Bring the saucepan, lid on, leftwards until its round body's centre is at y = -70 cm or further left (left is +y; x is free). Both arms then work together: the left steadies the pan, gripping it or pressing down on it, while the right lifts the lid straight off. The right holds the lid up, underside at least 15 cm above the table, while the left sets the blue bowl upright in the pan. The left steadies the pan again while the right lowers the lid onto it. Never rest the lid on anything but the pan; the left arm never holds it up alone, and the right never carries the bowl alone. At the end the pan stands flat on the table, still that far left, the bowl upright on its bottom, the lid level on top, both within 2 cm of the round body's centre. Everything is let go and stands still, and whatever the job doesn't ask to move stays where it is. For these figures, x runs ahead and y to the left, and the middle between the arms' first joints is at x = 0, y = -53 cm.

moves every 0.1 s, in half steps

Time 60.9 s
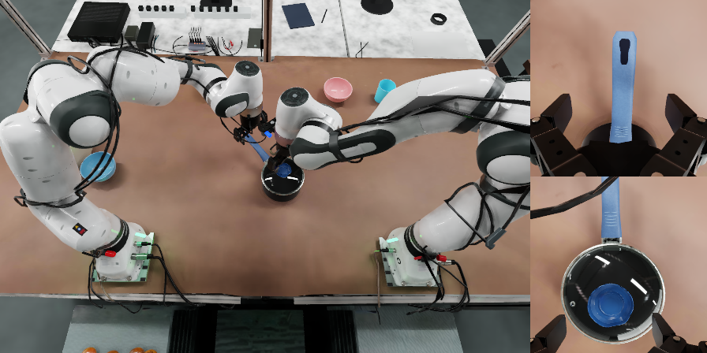C564 R518719366499600500576500565089e612594319 L487729401500600501576500565089e403604339

L502494506
L500496504
hold
hold
L496502498
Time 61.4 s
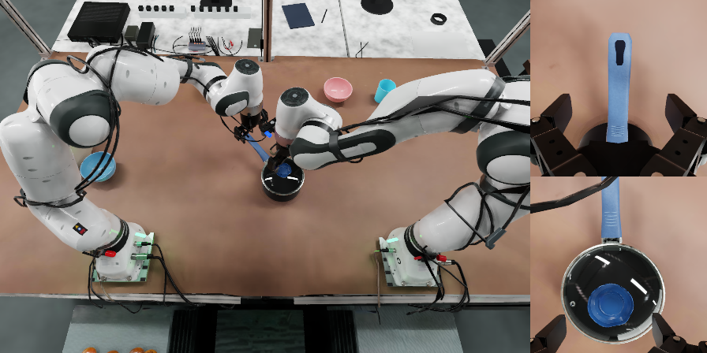C564 R518719366499600500576500565089e612594319 L488728402501600501576499565089e403604339

hold
hold
hold
hold
hold
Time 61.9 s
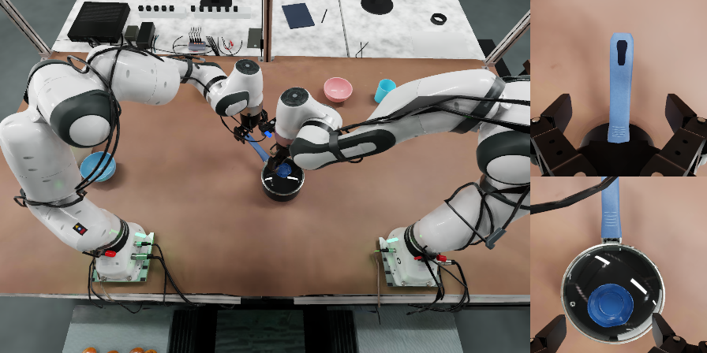C564 R518719366499600500576500565089e612594319 L487728402500600501576500565089e403604339

hold
R500518498 L504516502500502500483
R502534498 L508534504500504500483
R500546498 L510548504498504500483
R496552500500502500500 L512552506
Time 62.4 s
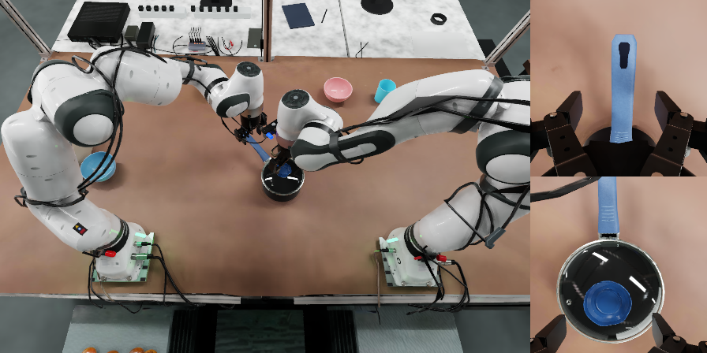C564 R520722365500600499576500564089e612595319 L487732401498600500577502564072e404605340

R490552504 L516548506
R488546506 L514538508
R488540508 L512530508
R488536506 L510522506
R488534506506502500500 L508520506504502496500
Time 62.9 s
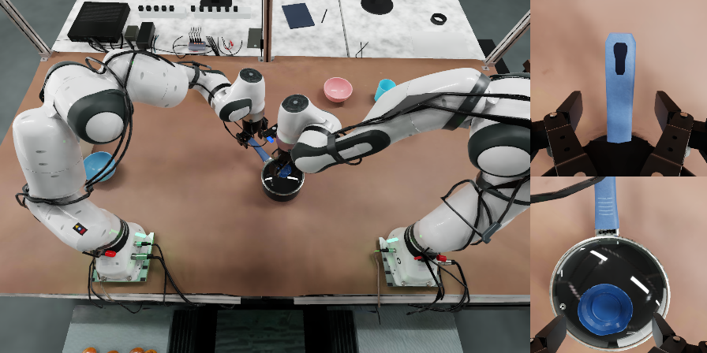C564 R520727365500600497577502564089e610596323 L488738402498600498577502564072e406609344

R488534506506504500500 L508518506
R488534506506504500500 L506520506
R488530506 L506516506
R488524506 L504512506
R488520506 L504508506
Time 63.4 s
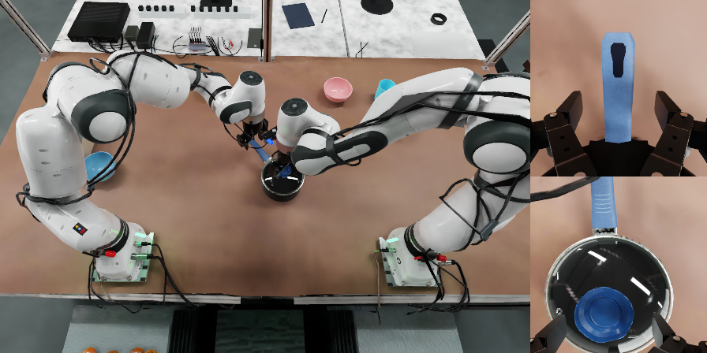C564 R520730365500600497578501563089e609597325 L488741402499600498577502563072e407610345

R490516508 L504504506
R490514508 L504504506
R490514504 L504504506
R492510502 L502504504
R494506502 L498504502
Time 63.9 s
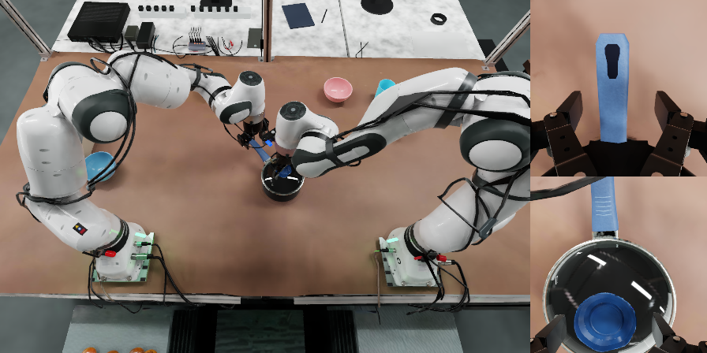C564 R519732365500600500578500563089e608598326 L489741403500600499577500563072e407610345

R496500504 L498504500
R498496504 L498502496
R498494504 L498500494
R498496502 L496498496
L496498496
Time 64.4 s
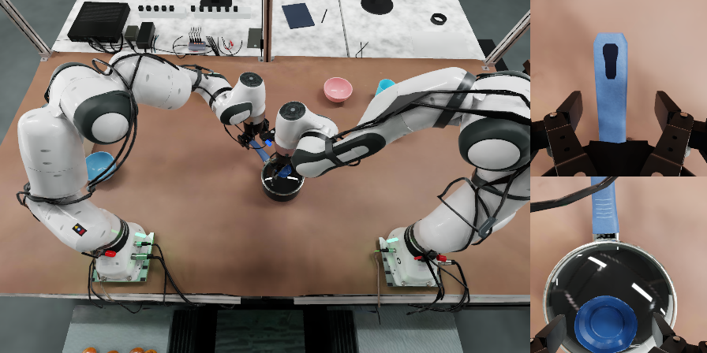C564 R518732366500600500578500563089e608598327 L489741403500600500578500563072e407610344

L496498498
L496498498
L496496498
L498496498
L498496498
L498494498500500500460
L498494498500500500460
L498494498500500500460
